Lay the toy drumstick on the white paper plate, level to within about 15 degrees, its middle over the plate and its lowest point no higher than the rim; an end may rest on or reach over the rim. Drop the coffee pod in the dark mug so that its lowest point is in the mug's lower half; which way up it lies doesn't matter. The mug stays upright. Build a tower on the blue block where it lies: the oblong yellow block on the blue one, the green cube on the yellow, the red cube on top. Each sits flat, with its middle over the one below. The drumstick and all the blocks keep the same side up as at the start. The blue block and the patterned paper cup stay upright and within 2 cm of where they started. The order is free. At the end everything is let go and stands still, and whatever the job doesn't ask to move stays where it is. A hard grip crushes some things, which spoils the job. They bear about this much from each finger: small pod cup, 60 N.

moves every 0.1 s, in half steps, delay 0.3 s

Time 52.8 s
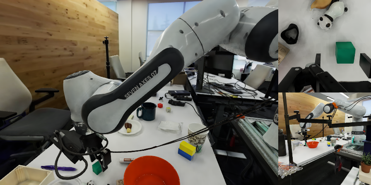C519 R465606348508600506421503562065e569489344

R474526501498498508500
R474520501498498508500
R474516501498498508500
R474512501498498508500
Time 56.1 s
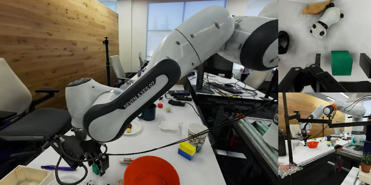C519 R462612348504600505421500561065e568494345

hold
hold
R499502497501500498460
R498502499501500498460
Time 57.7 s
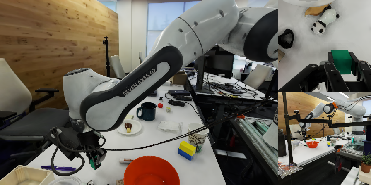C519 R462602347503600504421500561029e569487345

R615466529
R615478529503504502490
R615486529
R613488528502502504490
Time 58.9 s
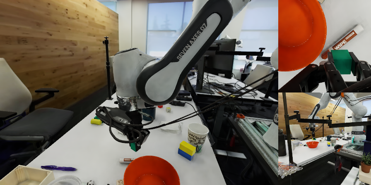C519 R500590356508600504426503568029e588452344

R598482526503502506490
R596482525502502508490
R594482524502504508490
R594482524502504508490
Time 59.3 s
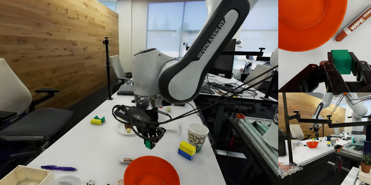C519 R515590359509600504428504569029e594445345

R594482524502504508490
R593482523502504508490
R591482522502506508490
R588482520502506508490
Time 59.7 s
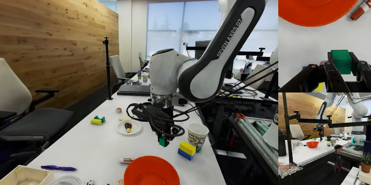C519 R529590362509600504429504570029e601439348

R560480512501506510490
R554482510501506510490
R546484508501504510490
R545488510501504510490
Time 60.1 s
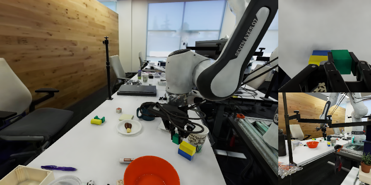C519 R543590366509599504430504571029e607435351

R531488506501504510490
R516498505501504510490
R503504502499504509490
R496510502501504510490
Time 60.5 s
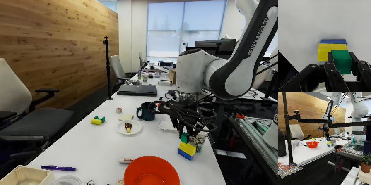C519 R551590367509599504430503572029e612432353

R493514500500502507490
R492518502500502507490
R490520506500500507490
R490522510502500508490
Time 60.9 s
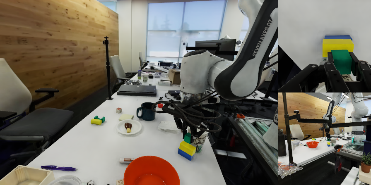C519 R554591367509600504431503573029e613432353

R489520512503500506490
R489516512503500506490
R485510510500498507490
R482506511500498507490
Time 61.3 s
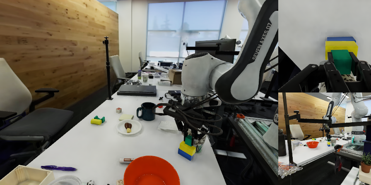C519 R555593367508600504432503573029e611433353

R482502511500498507490
R482502511502500508490
R482502511502500508490
R486502508
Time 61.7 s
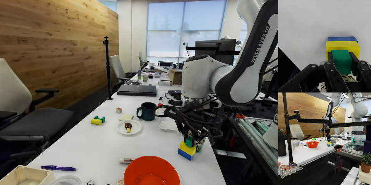C519 R556595367509600504432503573029e609433352

R493502505
hold
hold
hold
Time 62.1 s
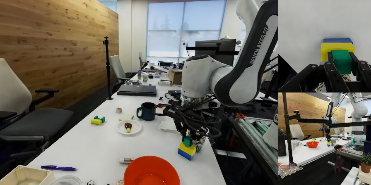C519 R554595368506600504432501573029e609434352

hold
R501508498
R501518498
R500516500500500500540
R501512503501500498540
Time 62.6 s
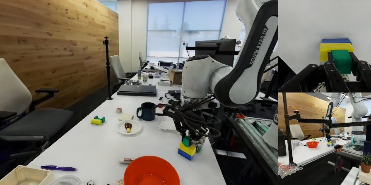C519 R553595368505600505432500573029e608434352

R498506503501500498540
R495502501500500500530
R495468501500500500521
R495438501500500500511
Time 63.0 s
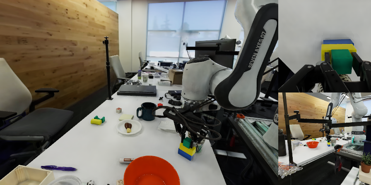C519 R554597368505600505432500573044e607435352

R496402511
R503376515
R508374526494506499500
R513382537492508498500
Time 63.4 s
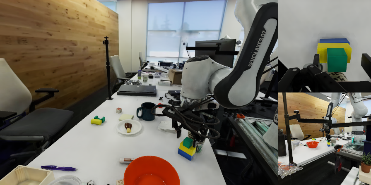C519 R552595370504600506431498572070e609434353

R516406553492508498500
R516428565494508499500
R513452577497506498500
R511468585
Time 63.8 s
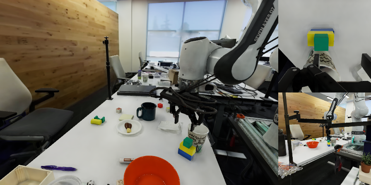C519 R550579376504600506431499572070e623427362

R510480591
R509486593500500496500
R506492594
R504496594499502495500
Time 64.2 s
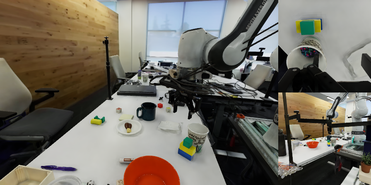C519 R550573387502600503433499574070e631426368

R503500596500502493500
R499500598500502493500
R499502598500502493500
R499502598500502493500
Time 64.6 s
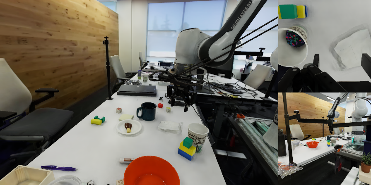C519 R550571400500600502433499575070e630426369

R501502599500502493500
R501502599501502491500
R499500598500502493500
R497500597500502493500
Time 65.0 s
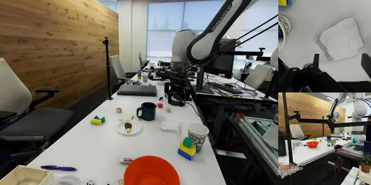C519 R549571414500600502434498575070e624428368

R496500595500502493500
R495502594498500492500
R492502590497500494500
R489504591497500494500e444532525
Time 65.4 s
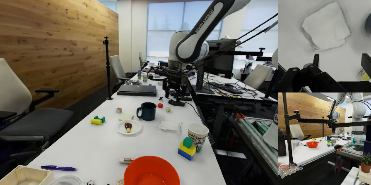C519 R549571429500600503436498576070e616430368

R490508589497502494500
R490514589496502495500
R490524586496502495500
R489532584496500495500
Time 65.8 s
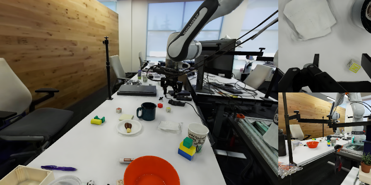C519 R548571444500600503436498577070e609434371

R488542581494500494500
R487548578494500494500
R486554577496502495500
R486556577495502497500
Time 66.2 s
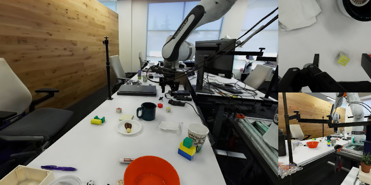C519 R548574457500600503437497577070e602439376

R484558576495500497500
R484558576495500497500
R482558575495500497500
R482558575495500497500
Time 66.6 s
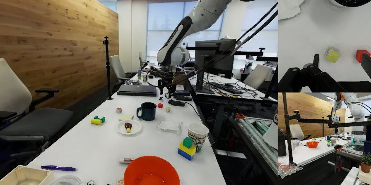C519 R548582469500600503438498578070e594448383

R483540550494500499500
R482536547494500499500
R482532540494500499500
R482528540
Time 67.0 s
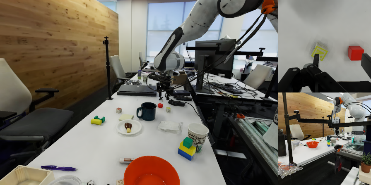C519 R547590480500600502438498579070e589457391

R484520528
R486518524
R486516520
R487514518
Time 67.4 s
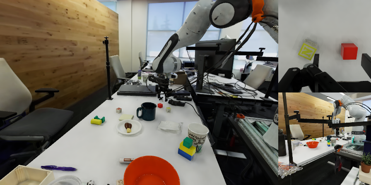C519 R546596487500600502439499579070e587463396

R488512516
R489510515
R489510512
R489508512
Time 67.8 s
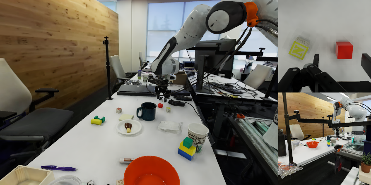C519 R546599490500600502439499579070e586468399

R490508510
R490504506
R491500499
R490498497
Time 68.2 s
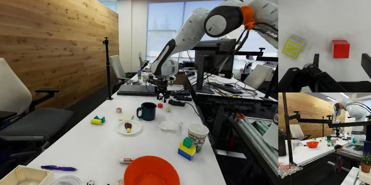C519 R546601493500600502439499579070e586470401

R490496494
R491494492
R492494493
R494496494
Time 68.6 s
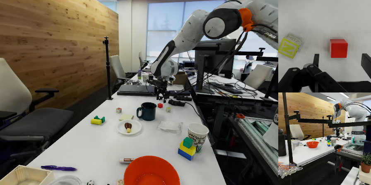C519 R546602494500600502439499579070e586472402

R497496498
hold
hold
R503502502
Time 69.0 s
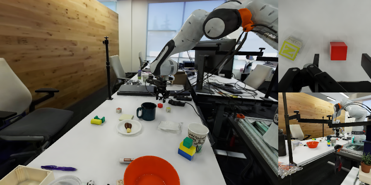C519 R544601493500600500438500579070e586472402

R504502500
hold
hold
hold
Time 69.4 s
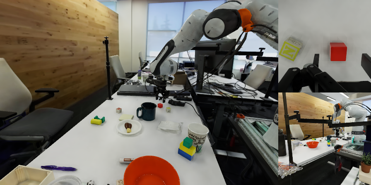C519 R544601493500600499438501579070e586472402

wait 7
R501522503500504500500
R500548504500506500500
R499564506500506500500
R496574507
R488558509502504504500
R485538510503504506500
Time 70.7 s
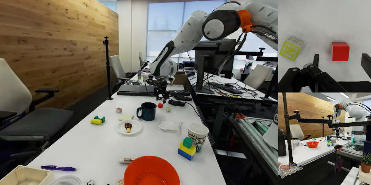C519 R545603493502600499439502579070e585473402

R481520510502504508500
R480508507502506508500
R480506507502506508460
R484506504500504507460
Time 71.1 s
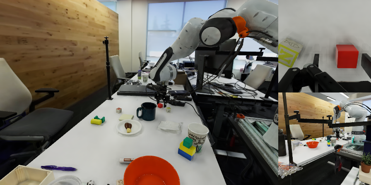C519 R547611493504600499439503579070e584478404

R489508503500504507460
R494508503500502504460
R496506502501500503460
R499502502500500500465
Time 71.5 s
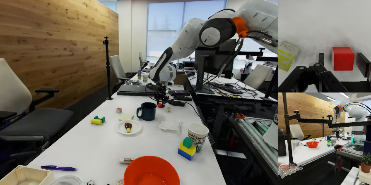C519 R545611494502600499440501580051e584479404

R498478499500498500471
R499454497500498500471
R502416489500498500471
R506380478
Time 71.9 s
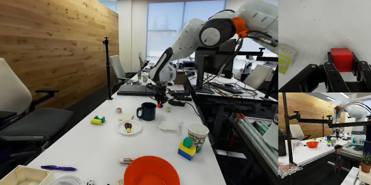C519 R544612494500600500441500581030e584479405

R513356457498496496490
R522346434494496494490
R528350399492496493490
R533392406492498493490
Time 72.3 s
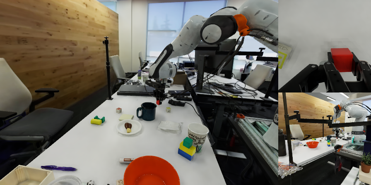C519 R542604497498600502441497580030e585475403

R538400386492498493490
R543428377493498492490
R545446369495498493490
R542458367495498493490
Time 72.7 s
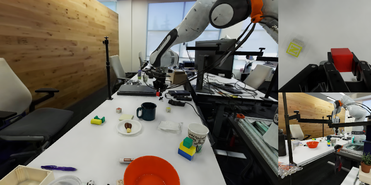C519 R540585490497600502439496579030e588462395

R540470371496498495490
R540478373
R540482378
R540482378499498497490
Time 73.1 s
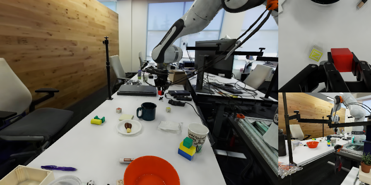C519 R541579476499600500437499578030e592452387

R538482377
R536482378
R536482378499498497490
R535482379
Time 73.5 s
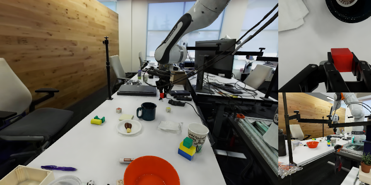C519 R543579461500600500437500577030e596445380

R534482381498498499490
R534484381
R534484381497498501490
R534484381
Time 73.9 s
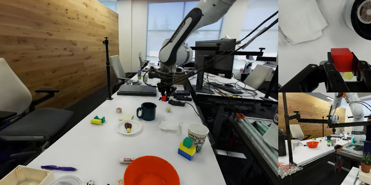C519 R543578446500600500436500577030e601440373

R531486382497496501490
R529486381
R528488382
R528488382
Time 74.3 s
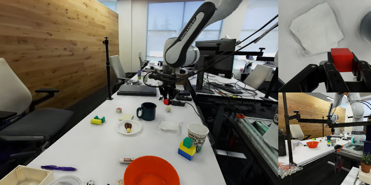C519 R544578431501600501435500576030e606435369

R528488382497498501490
R527488384
R526490386
R526490386497498501490
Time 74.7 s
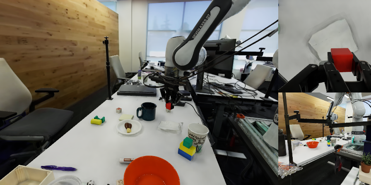C519 R544578416501600501434500575030e612432366

R528492387
R528492387496496500490
R532494384495496501490
R534494385495496501490
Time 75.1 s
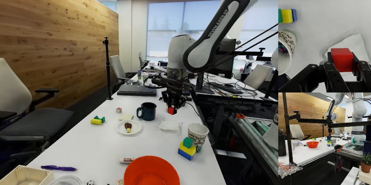C519 R544577401501600502433499574030e617429364

R541494385
R546496388
R543494416
R547508430
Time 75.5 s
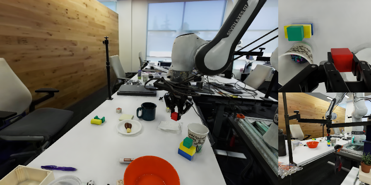C519 R545577386501600502432499573030e621428363

R549518443
R551526447497498501490
R544520456
R537524468
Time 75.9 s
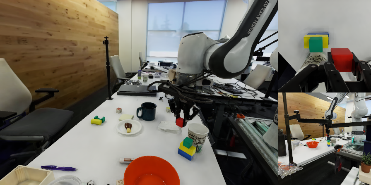C519 R547577376500600501431499573030e624427363

R529526477
R525530484
R524534486
R522534490500496496490
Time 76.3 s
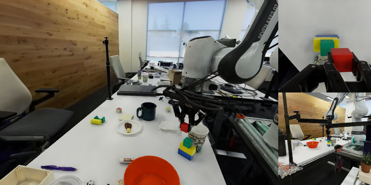C519 R551580371499600501431499572030e624427362

R521532491500494496490
R521530491499494497490
R518528492499494497490
R516520496
